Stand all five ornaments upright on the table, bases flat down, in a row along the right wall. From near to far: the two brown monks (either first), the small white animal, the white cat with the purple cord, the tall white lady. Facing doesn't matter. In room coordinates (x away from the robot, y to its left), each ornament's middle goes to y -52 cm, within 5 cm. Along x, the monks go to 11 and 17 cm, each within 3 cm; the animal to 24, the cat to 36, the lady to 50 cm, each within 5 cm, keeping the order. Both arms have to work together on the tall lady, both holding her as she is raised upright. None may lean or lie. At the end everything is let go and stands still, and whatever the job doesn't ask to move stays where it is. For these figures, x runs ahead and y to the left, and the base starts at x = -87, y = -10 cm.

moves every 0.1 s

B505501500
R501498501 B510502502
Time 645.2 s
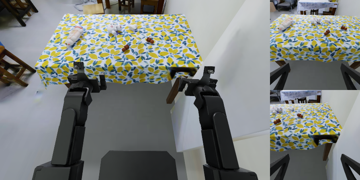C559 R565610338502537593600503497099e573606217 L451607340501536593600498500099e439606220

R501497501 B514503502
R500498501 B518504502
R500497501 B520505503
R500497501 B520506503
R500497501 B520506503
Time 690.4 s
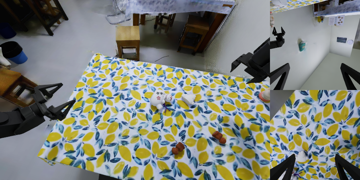C559 R621616336507600506557501418076e630559264 L435606311572504569431496572099e373533256

R469519504491500511500e488499520
R470520504492500510500e489498520
R474518503493500508500
R473520501493501509500
R472523500493500509500
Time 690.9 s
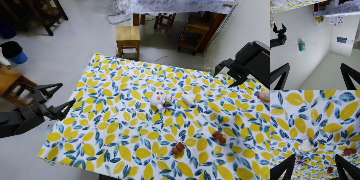C559 R605626336488599493558501418076e624561272 L435606311572504569431496572099e373533256

R471525499493500509500e485504516
R473526498493500509500e486502516
R479523500493499505500
R488511503496501503500
R486512501497501504500
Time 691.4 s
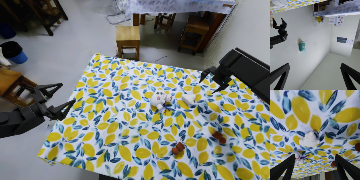C559 R594637335476596483558500419076e617565277 L435606311572504569431496572099e373533256

R487513501497500505500
R484516500496501505500e489501511
R488510500497501503500e493497510
R497506501498499499500
R497503506500500501500
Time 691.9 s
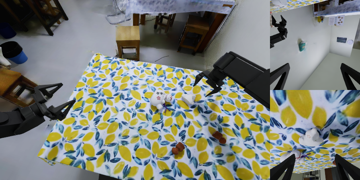C559 R588643333469592478558500419076e614566280 L435606311572504569431496572099e373533256

R493505504
R492506502499501501500
R493505501499500502500e495497507
R494505501498500502500e496495508
R500504502
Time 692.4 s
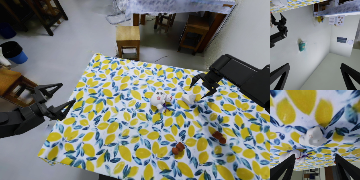C559 R584646332466590475559500419076e612566282 L435606311572504569431496572099e373533256

R499501506500501500500
R496501504
R498500504
R500499504
R500499503
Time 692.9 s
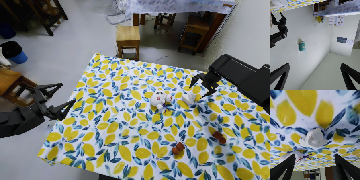C559 R584647333466590475558499419076e611566283 L435606311572504569431496572099e373533256

R499498504
R499498504
R499498503
R500498503
R500499502
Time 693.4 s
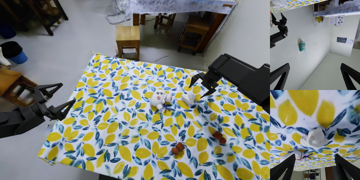C559 R584647333465590475558500419076e610566283 L435606311572504569431496572099e373533256

hold
hold
hold
R496508498500501500523
R493516497500502500523
R490522493499501501513
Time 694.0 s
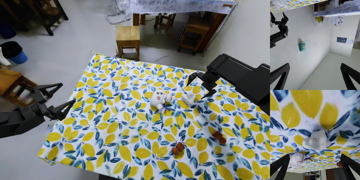C559 R582649334466591477558500418098e609567284 L435606311572504569431496572099e373533256

R490525489
R494523488
R496518491
R497512494
R497511494
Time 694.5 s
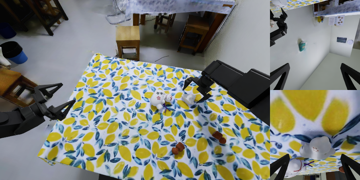C559 R580656332466591476558500418099e605571284 L435606311572504569431496572099e373533256

R498511493
R497512492
R497512493
R496512493
R497511494
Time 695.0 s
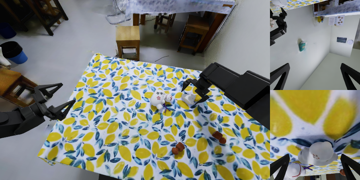C559 R579659332466591476558500418099e603573284 L435606311572504569431496572099e373533256

R498509493
R500506494
R500504495
R500504495
R500504495
R500504496
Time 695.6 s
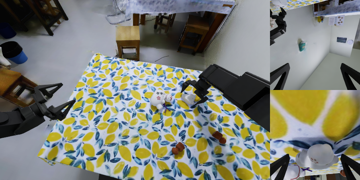C559 R578661330466591475557500418099e603574283 L435606311572504569431496572099e373533256

R500502498
hold
hold
hold
R500500500500501500460
R500500500500501500460
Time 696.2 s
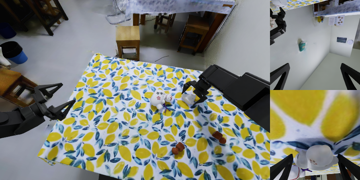C559 R578661330465591476557500418085e603574283 L435606311572504569431496572099e373533256

R500500500500500500460
R500501500500500500460
R500501499500500500460
R500501499500500500460
R500486499
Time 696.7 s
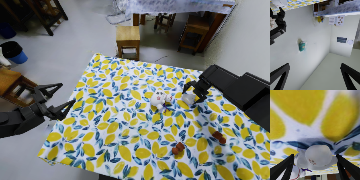C559 R578661330465590475556499417080e604574282 L435606311572504569431496572099e373533256

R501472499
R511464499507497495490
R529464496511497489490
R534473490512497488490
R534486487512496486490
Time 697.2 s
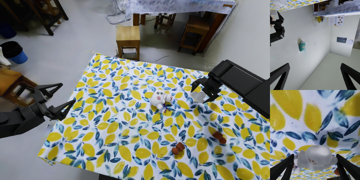C559 R588649326480597485556499417080e616571273 L435606311572504569431496572099e373533256

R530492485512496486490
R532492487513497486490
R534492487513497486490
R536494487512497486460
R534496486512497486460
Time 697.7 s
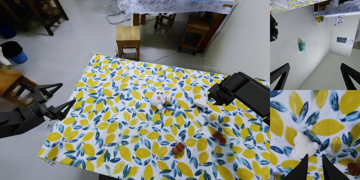C559 R605649319507600505559500420017e624573258 L435606311572504569431496572099e373533256

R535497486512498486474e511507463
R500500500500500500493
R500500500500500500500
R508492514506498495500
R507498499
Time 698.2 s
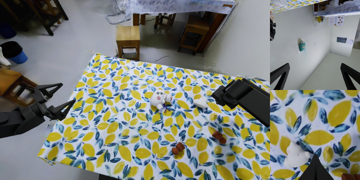C559 R610649318515598512560500420000e626575252 L435606311572504569431496572099e373533256

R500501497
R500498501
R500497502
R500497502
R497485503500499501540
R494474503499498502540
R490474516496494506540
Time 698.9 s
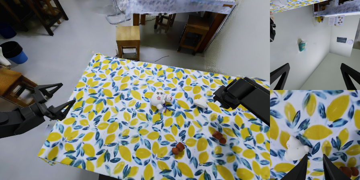C559 R607645317510599508562500421036e627572253 L435606311572504569431496572099e373533256

R484483525492490510540
R486493528490490510540
R494501523488492508540
R501505513491497504526
R497507512491496504512
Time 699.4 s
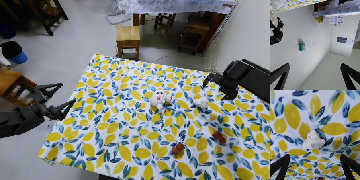C559 R600640327492600494574501433098e626562268 L435606311572504569431496572099e373533256

R490508511489493508500
R495507511492496504500
R498506509491496505500
R499510502487493507500
R502509503492497503500
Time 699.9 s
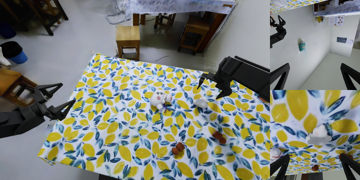C559 R596643329481595475582501443099e620560277 L435606311572504569431496572099e373533256

R504507502495499501500
R504506497495498502500
R505507497495498501500e494492512
R502507497495498502500e493491513
R507505499495496500500
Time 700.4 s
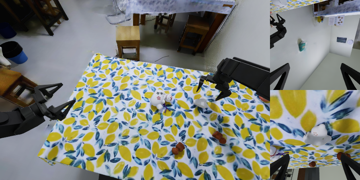C559 R597645327478591465585501448099e618558281 L435606311572504569431496572099e373533256

R506504500497499500500
R502504501
R499502502
R499502502
R499502502
R499502501
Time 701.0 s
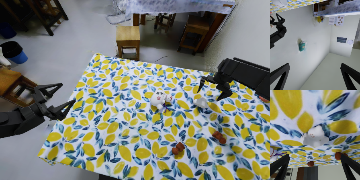C559 R598646327478591464586500448099e617558282 L435606311572504569431496572099e373533256

hold
hold
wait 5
R498509499
R497517497
R495523493
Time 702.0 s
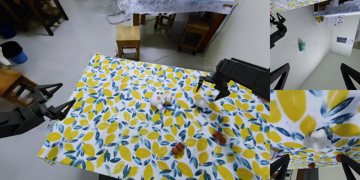C559 R597649328478591465586501449099e615559284 L435606311572504569431496572099e373533256

R496525488
R498523487
R499518490e494505503
R499513493e495501504
R503510494498499498500
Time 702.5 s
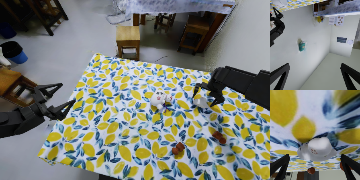C559 R595658324477590463585500448099e612563284 L435606311572504569431496572099e373533256

R501506499
R499507499
R500508497
R500510495
R501508495
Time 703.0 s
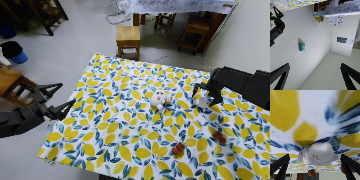C559 R595659325478591464586500448099e610564285 L435606311572504569431496572099e373533256

R500507493
R501506493
R501505494
R501504495
R501505495
R501504495
R500504496
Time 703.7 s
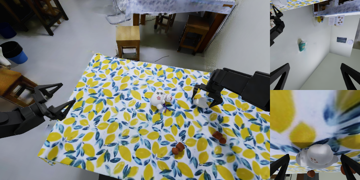C559 R595661324478590463586500448099e610564285 L435606311572504569431496572099e373533256

R500502498
hold
hold
hold
R500500500500500500460
R500500500500499500460
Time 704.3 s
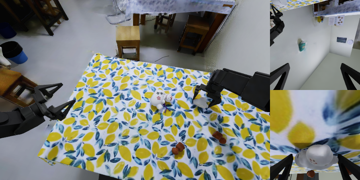C559 R595661323478590463586500448083e610565285 L435606311572504569431496572099e373533256

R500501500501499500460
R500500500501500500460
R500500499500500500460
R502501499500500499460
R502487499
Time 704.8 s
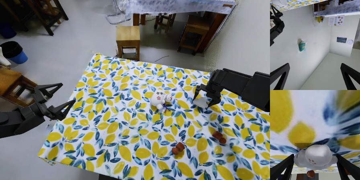C559 R595661323478590463586500448080e610565285 L435606311572504569431496572099e373533256

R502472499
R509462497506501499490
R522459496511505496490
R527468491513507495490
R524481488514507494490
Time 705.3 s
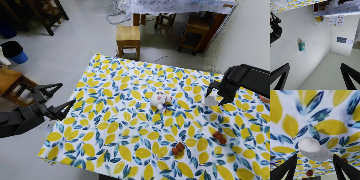C559 R605648320486596478580498440059e625556273 L435606311572504569431496572099e373533256

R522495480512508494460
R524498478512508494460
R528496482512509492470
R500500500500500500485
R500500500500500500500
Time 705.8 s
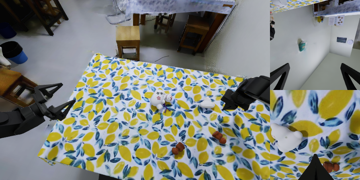C559 R615649312494599491573498432000e634555259 L435606311572504569431496572099e373533256

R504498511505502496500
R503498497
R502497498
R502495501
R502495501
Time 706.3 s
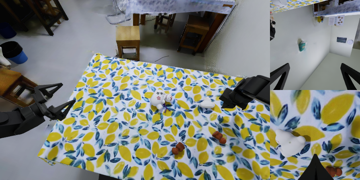C559 R615650313497600494572498431000e633556260 L435606311572504569431496572099e373533256

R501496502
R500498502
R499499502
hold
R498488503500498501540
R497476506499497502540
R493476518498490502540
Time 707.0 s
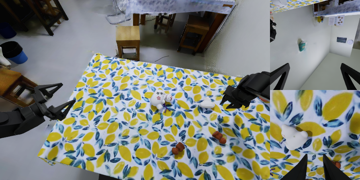C559 R614644314493599492574500433036e634553261 L435606311572504569431496572099e373533256

R488486525496483503540
R484499523493482504540
R485506523492483503540
R491507516495491501526
R495506515495491500512
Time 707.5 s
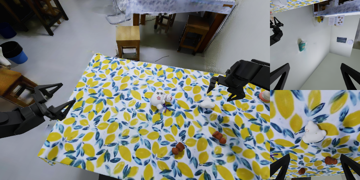C559 R607640323488597480590502456098e629550273 L435606311572504569431496572099e373533256

R494506512493488501500
R494506515496491499500
R493507512495488500500
R496508507492486500500
R499508508495491498500
